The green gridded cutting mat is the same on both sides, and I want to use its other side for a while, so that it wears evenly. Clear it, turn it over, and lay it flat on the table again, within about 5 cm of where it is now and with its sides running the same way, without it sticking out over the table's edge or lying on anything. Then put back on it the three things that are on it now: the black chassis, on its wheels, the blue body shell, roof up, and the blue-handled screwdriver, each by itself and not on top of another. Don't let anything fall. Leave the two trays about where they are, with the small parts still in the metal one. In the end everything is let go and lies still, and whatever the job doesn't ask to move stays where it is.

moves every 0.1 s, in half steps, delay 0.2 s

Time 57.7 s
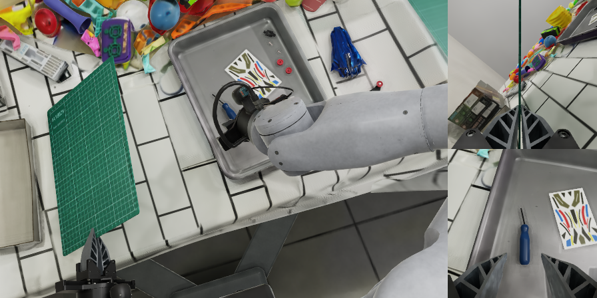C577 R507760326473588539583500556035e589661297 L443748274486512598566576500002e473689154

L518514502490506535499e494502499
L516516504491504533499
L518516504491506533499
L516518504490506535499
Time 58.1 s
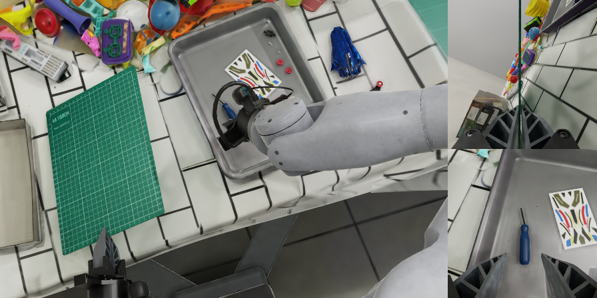C577 R507760326473588539583500556035e589661297 L447752274485517597543590491002e474689154

L514518503490506535499
L512518503491506533499
L510520500491506533499
L506520499478504516514e489494493
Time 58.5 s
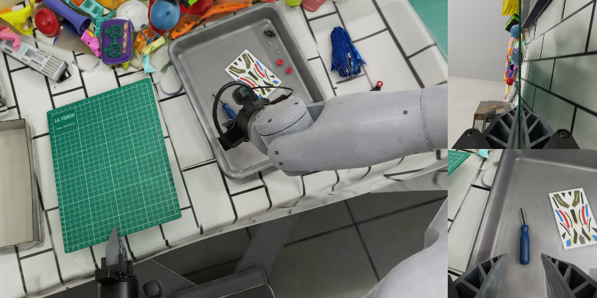C577 R507760326473588539583500556035e589661297 L450756274485522596517597481002e474689155

L502518498466500498509e490486488
L502508500464502496513
L502508500464502494508
L500506502466500494515
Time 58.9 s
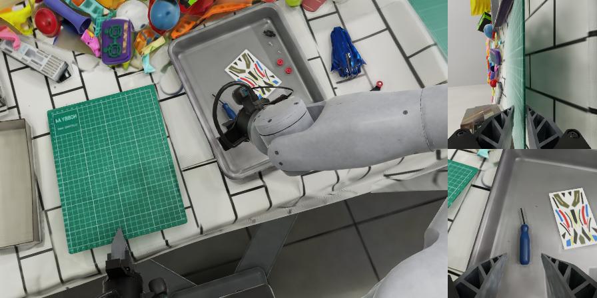C577 R507760326473588539583500556035e589661297 L451763274485544589509590457014e474689154

L499506504466500494511
L499504506466500494515
L498502510466500494510
L498502508466500494514e493544533
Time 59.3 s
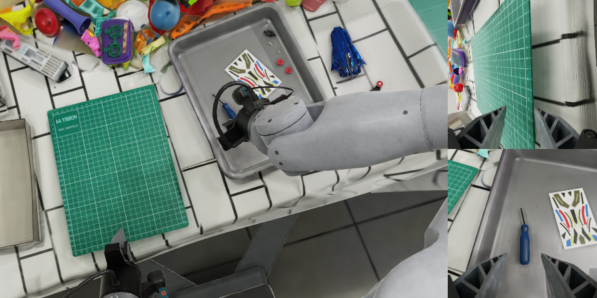C577 R507760326473588539583500556035e589661297 L451767272488568572512573433034e474691156

L498502510468500495510e489552541
L498502508468502495515
L499502506466502496511
L499496504484500498505
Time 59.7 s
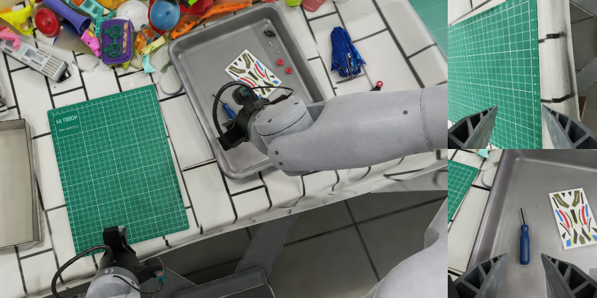C577 R507760326473588539583500556035e589661297 L452770271491585553515553417050e474698162

L501492504
L504492482
L503484476
L506476464514502503500
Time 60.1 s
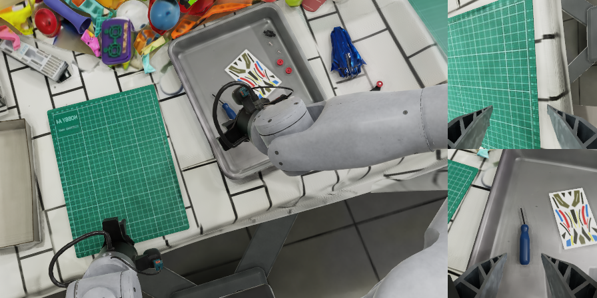C577 R507760326473588539583500556035e589661297 L452769270493590543515544412058e474701165

L508470457528504504500
L513490435524506503500e471396411
L508504438520504504500e470412434
L508510446514504503500
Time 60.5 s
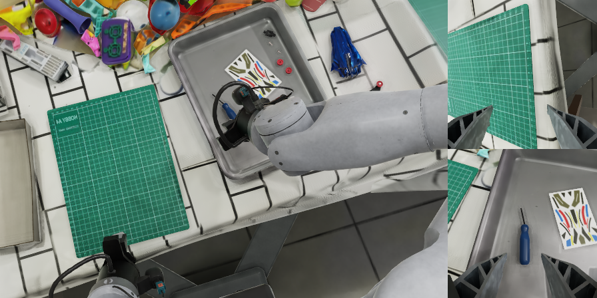C577 R507760326473588539583500556035e589661297 L453763264491580559513560421058e473689155

L507510461508504502500
L505510470508504502500
L503510476510502500500
L501512476506502499500
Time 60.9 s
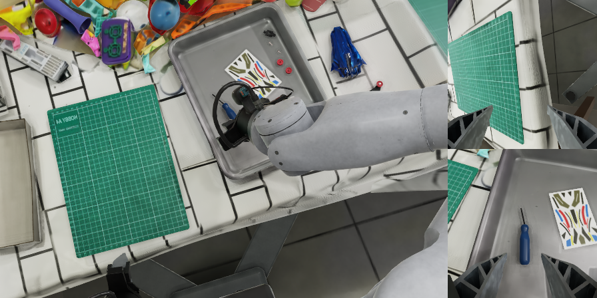C577 R507760326473588539583500556035e589661297 L454764258491574566510567426058e470678147

L501510478506502501500
L502506482506502501500
L502508480506502501500e477488491
L502506482508502502500e475490492
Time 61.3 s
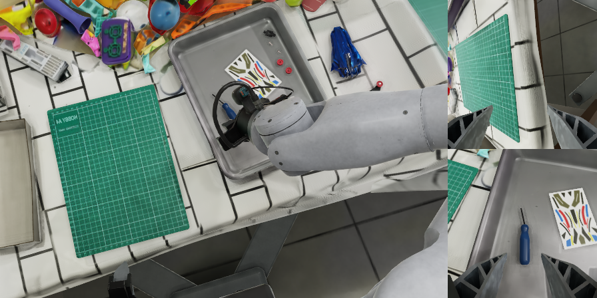C577 R507760326473588539583500556035e589661297 L455766254492569572509572431058e468674145

L505508487
L504504493
hold
hold
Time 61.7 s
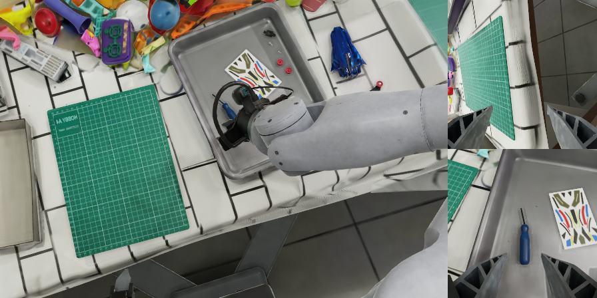C577 R507760326473588539583500556035e589661297 L455766252492567574507574434058e465672144

hold
R496528509500498500500
R490556518
R491570521500498498500
R491556512
R494542507
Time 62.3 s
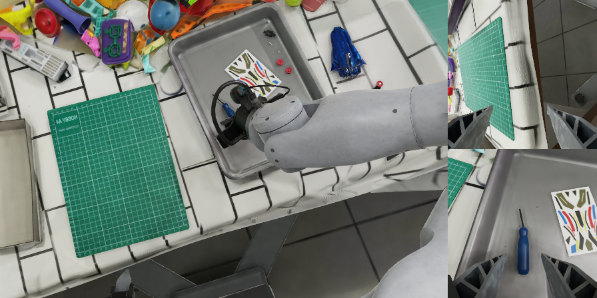C577 R505769330473588539582500557035e586664298 L455766252492567574507574434058e465672144

R495522503500500500465
R498508500500500500465
R500502500500500500480
R500502500500500500486
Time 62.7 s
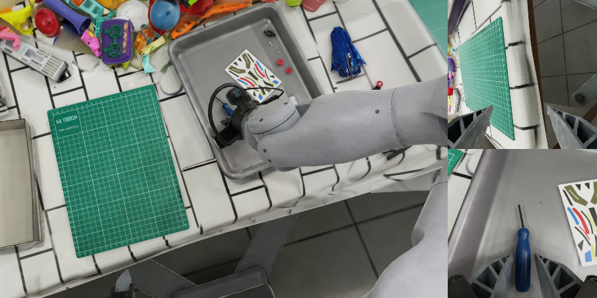C577 R504774331473588539582500557015e582667300 L455766252492567574507574434058e465672144

R500502500500500500486
R500502500500500500486
R500474500
R502446500
R471428500
R443426497
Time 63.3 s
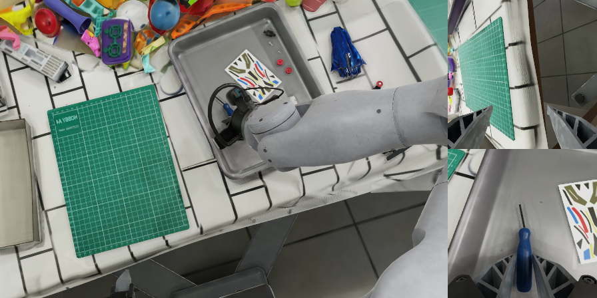C577 R504771330473588538582500558015e582666300 L455766252492567574507574434058e465672144

R452454495
R478482499
hold
hold
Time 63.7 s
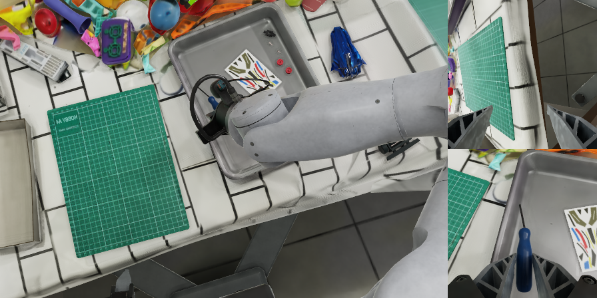C577 R497760330473588539582500557015e581662302 L455766252492567574507574434058e465672144

R470498497500498500490
R440498493500496500490
R423498489500492500490
R423498489500492500490
R423498489500494500490
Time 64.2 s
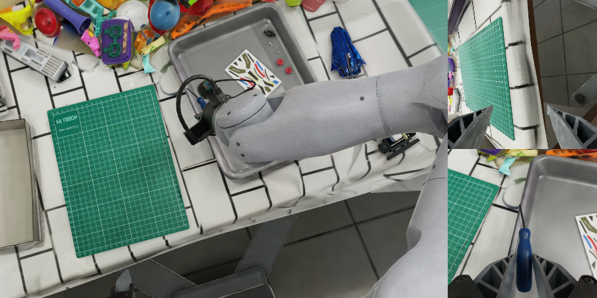C577 R488760329472588538581500559015e574664304 L455766252492567574507574434058e465672144

R425500487500494502490
R423500487500492502490
R425500487500494500490
R425498487500494500490
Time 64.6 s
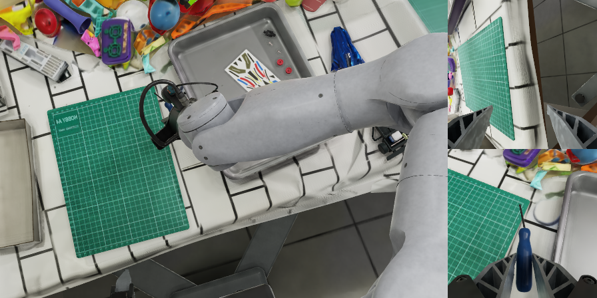C577 R474760327471588537578500562015e562667307 L455766252492567574507574434058e465672144

R423500487500494500490
R423500489500494500490
R423500487500494500490
R425498487500494500490
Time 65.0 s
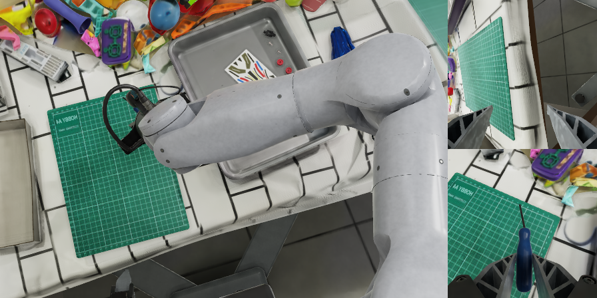C577 R459760325470588536576500565015e549669308 L455766252492567574507574434058e465672144

R423498487500494500490
R423498487500494502490
R423506485500494502490
R425512485500494500490
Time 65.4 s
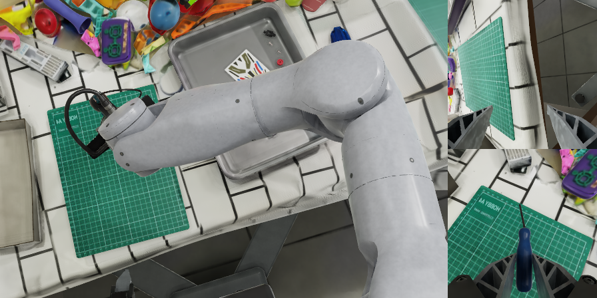C577 R444760323468588535573500568015e536671306 L455766252492567574507574434058e465672144

R443510487
R467532491
R482560496
R491566496
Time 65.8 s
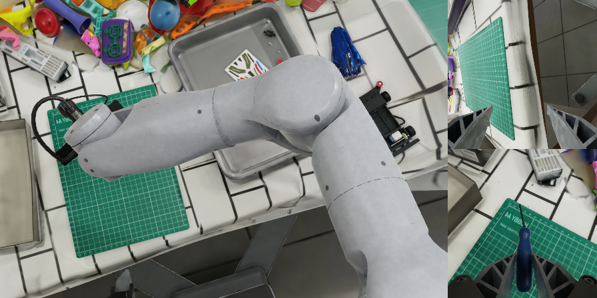C577 R433763322467588534572500570015e526674302 L455766252492567574507574434058e465672144

R495546495
R498530498
R500516498500498500517
R500506500500498500517
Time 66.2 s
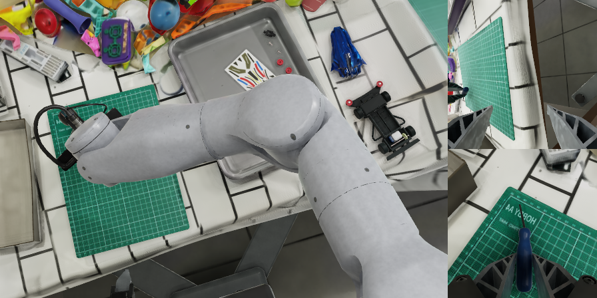C577 R432773321467588534572500570015e522679299 L455766252492567574507574434058e465672144

R500502500500500500513
hold
hold
hold
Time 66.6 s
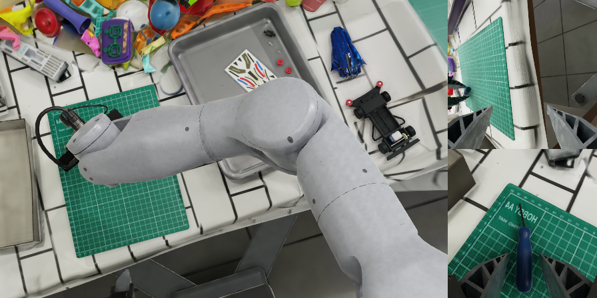C577 R432774321467588534571500570030e522679299 L455766252492567574507574434058e465672144

hold
R500474500
R500446500
R526430504
R556430508
R542460512
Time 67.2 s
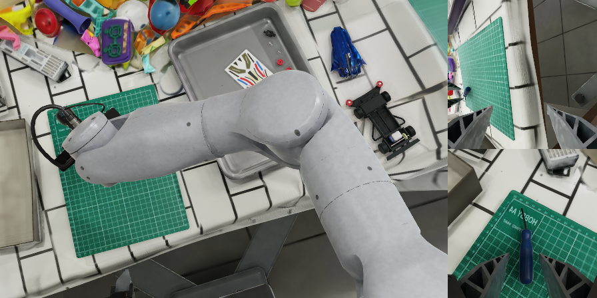C577 R433768320467588534571500570031e524677301 L455766252492567574507574434058e465672144

R516486510
hold
hold
hold
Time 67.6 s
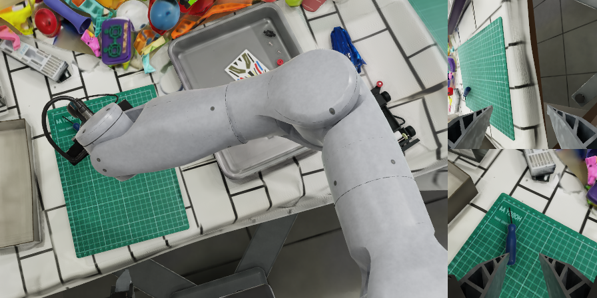C577 R438761321467588534571500570031e533672305 L455766252492567574507574434058e465672144

hold
R530498503498502500500
R561498503497502497500
R578500507497504497500
R550500507
R550502507498504498507
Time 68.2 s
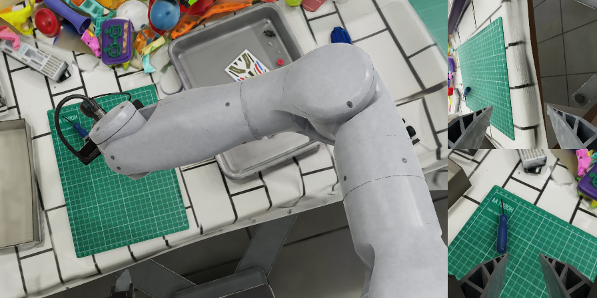C577 R448761321468589532572501569031e539671307 L455766252492567574507574434058e465672144

R563500504498502498507
R577500505498504498500
R552500506
R550500505498502498500
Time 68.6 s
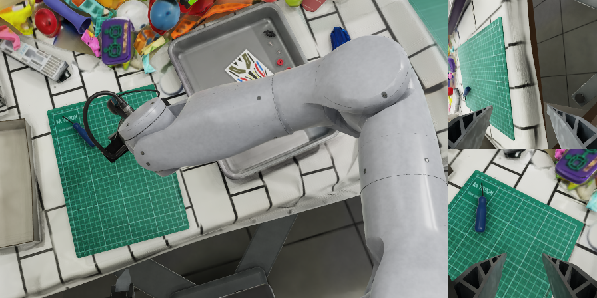C577 R459761322470590532573501568037e549669308 L455766252492567574507574434058e465672144

R563500504498502498500
R576500507497504497500
R550500505
R550500505498502498508
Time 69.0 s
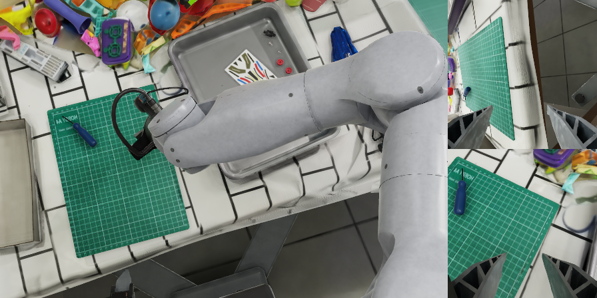C577 R471761322472591531575501567037e558667308 L455766252492567574507574434058e465672144

R563500502498502498508
R579500505
R550500505
R551500503497504497500
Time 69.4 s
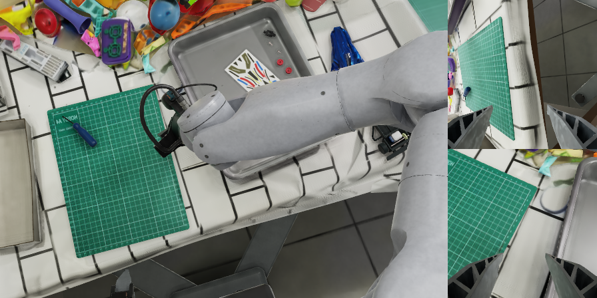C577 R482760323473591531576500566044e568664306 L455766252492567574507574434058e465672144

R563500502
R579500505498504498500
R552500504
R551500503498504498507
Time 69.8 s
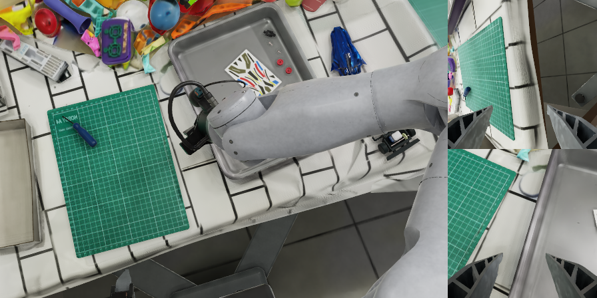C577 R494760324475592530577501564044e578662303 L455766252492567574507574434058e465672144

R563500502496504499507
R577500505497504497500
R552500506
R551500503498504498500
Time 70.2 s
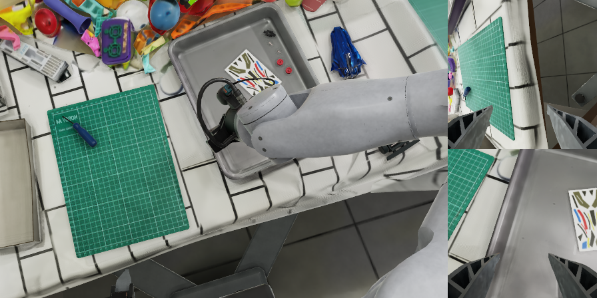C577 R506760324476593529578501562051e587659299 L455766252492567574507574434058e465672144

R564500500
R577500503497504497500
R551500503497504497500
R550498505498504500508
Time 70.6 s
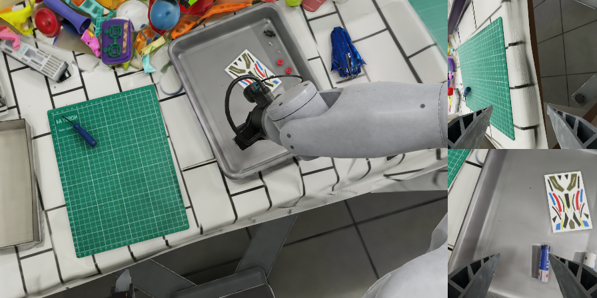C577 R516760324478593528579501562051e594657293 L455766252492567574507574434058e465672144

R563498502498504500508
R579500503497506497500
R551500503
R550500505498504498500
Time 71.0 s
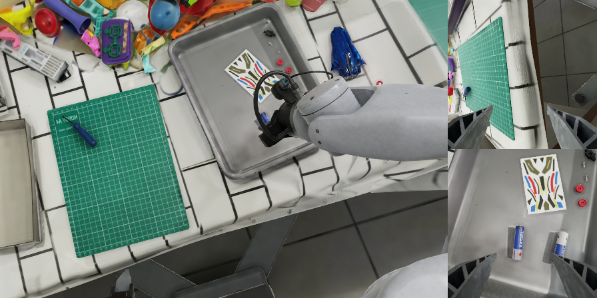C577 R527760325479594526580501560058e602655287 L455766252492567574507574434058e465672144

R565500504498504498500
R579500505498506498500
R554500504
R554500504498506498507
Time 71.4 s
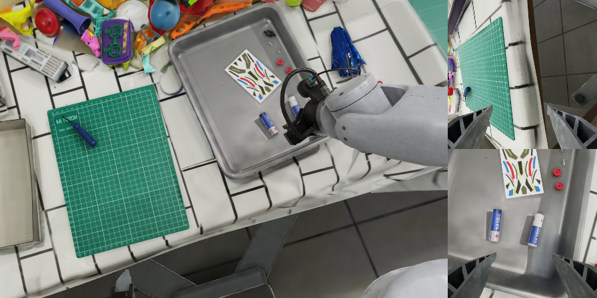C577 R540760325480595525581501558058e608654278 L455766252492567574507574434058e465672144

R565500502497504497507
R581502506497506497500
R552502506
R552500504498504498500
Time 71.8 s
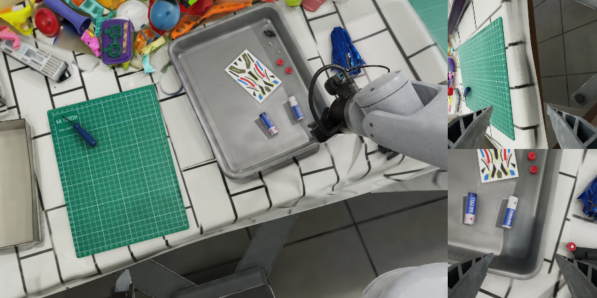C577 R552760326482595524582501557064e613653270 L455766252492567574507574434058e465672144

R565500502498502498500
R577500505499506496500
R552500504498506498500
R542500503498504500508
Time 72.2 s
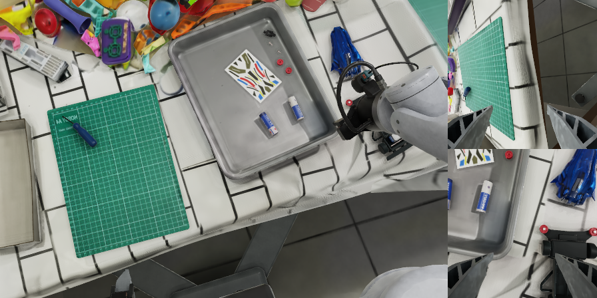C577 R562760326484596523583501556064e615653264 L455766252492567574507574434058e465672144

R542500503498502498508
R540500503
R530498503
R526500502498504500500
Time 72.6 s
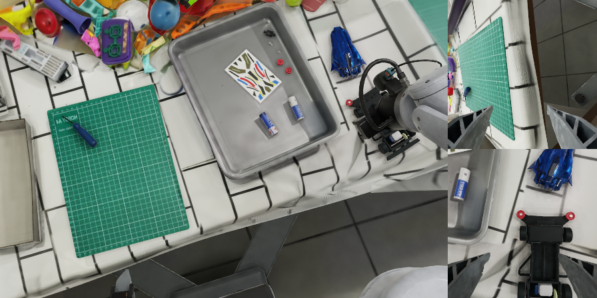C577 R570760327485596523584500554072e617653260 L455766252492567574507574434058e465672144

R524500503
R518500502
R516500502
R515500499
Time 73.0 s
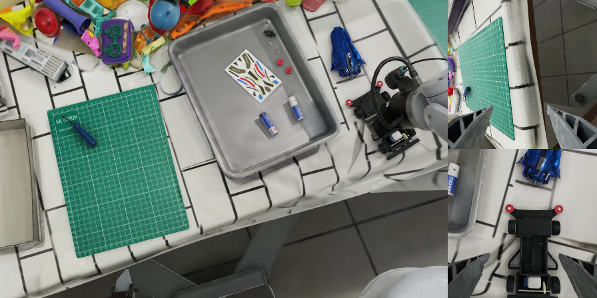C577 R575760327485596522585501553072e618653258 L455766252492567574507574434058e465672144

R515500499
R514500501
R512500501
R508502500
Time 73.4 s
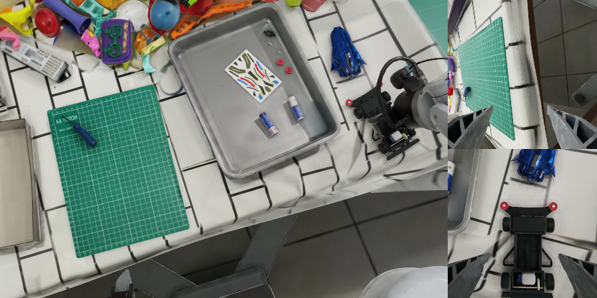C577 R577760327485596522585501553072e618653257 L455766252492567574507574434058e465672144

R506502499
R504502499
hold
hold
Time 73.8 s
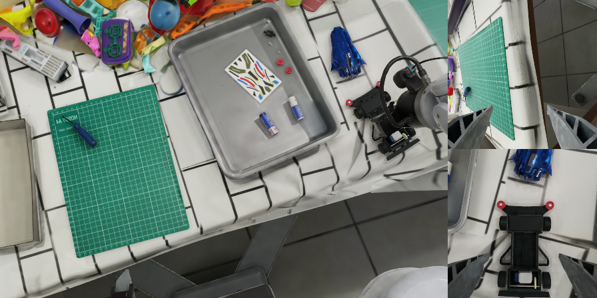C577 R578760327486596522585501553072e617653259 L455766252492567574507574434058e465672144

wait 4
R499528506
R495558513498500498500
R491572512
R490544506
R496530499
R497530503
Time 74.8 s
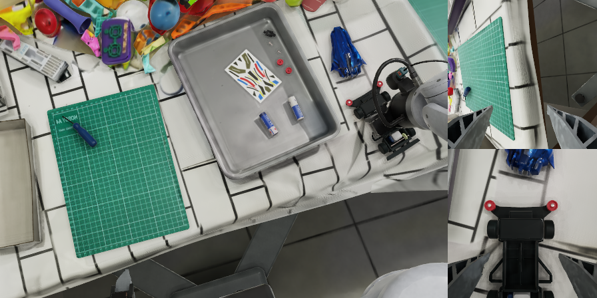C577 R577771330487597522585500552072e615654267 L455766252492567574507574434058e465672144

R498522500500498500460
R497508497500498500460
R498500500500500500460
R498500500500500500460
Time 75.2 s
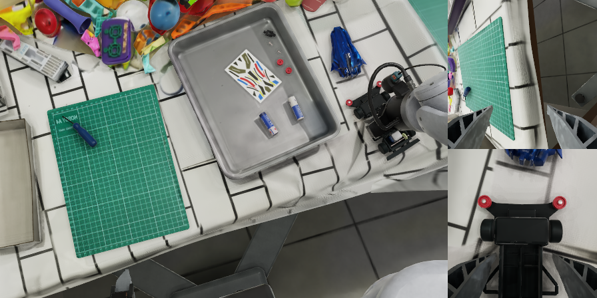C577 R577774330486597522585500553052e613654270 L455766252492567574507574434058e465672144

R498500500500500500460
R498500500500500500460
R498454500
R498408500
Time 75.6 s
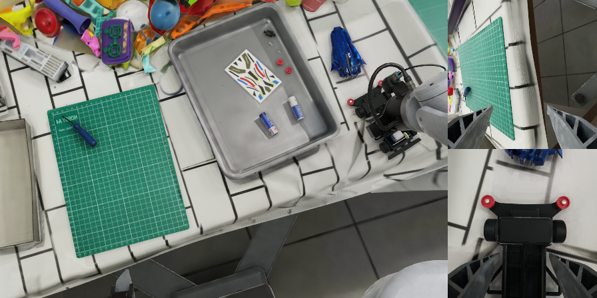C577 R577774330486597522585500553052e613654269 L455766252492567574507574434058e465672144

R480410506
R463438502
R472470498
R489488502
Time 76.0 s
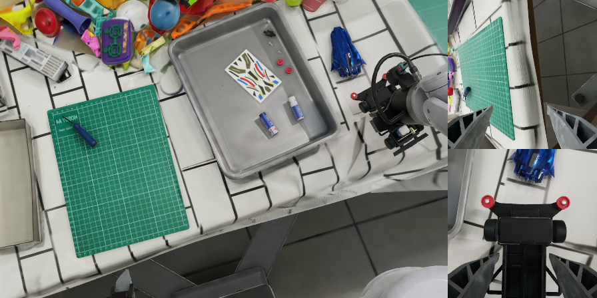C577 R574760328487597521585500552052e617653261 L455766252492567574507574434058e465672144

hold
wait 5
R471500491
R442500483
R423502477
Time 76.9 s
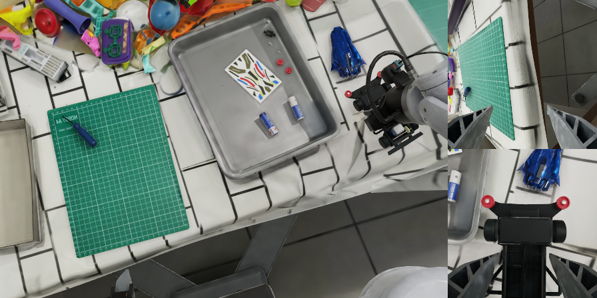C577 R572758328487597522586499551052e617653261 L455766252492567574507574434058e465672144

R425502477
R425502477
R425504477
R423504477
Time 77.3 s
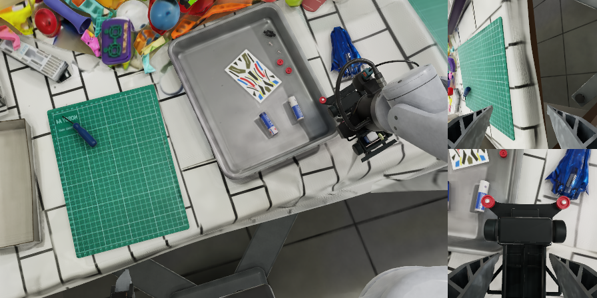C577 R557758325487597523586500551052e614653267 L455766252492567574507574434058e465672144

R424504475
R426504475
R425502477
R423502477
